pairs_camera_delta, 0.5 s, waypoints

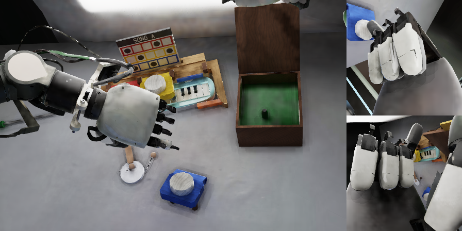R 167 -245 762, 26 17 95, 96 -2 -26, 42, tips 38 108 71, 42 40 77, 22 76 5, 36 77 -8, 48 76 -26. L -51 46 769, 13 75 64, 97 5 -26, 56, tips 36 -108 67, 36 -25 70, 23 -70 6, 37 -68 -8, 51 -65 -21. Camera 719, -22 -59 -77

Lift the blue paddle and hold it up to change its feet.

R: position x=+0 y=+0 z=+0 grip=+7 thumb thumb_x=+0 thumb_y=-1 thumb_z=+0 index index_x=+0 index_y=+1 index_z=+0 little little_x=+0 little_y=+0 little_z=+0 | L: position x=+61 y=+40 z=-23 rotation rx=-0.1 ry=+7.7 rz=+9.7 grip=+7 thumb thumb_x=+0 thumb_y=+1 thumb_z=+0 index index_x=+0 index_y=+0 index_z=+0
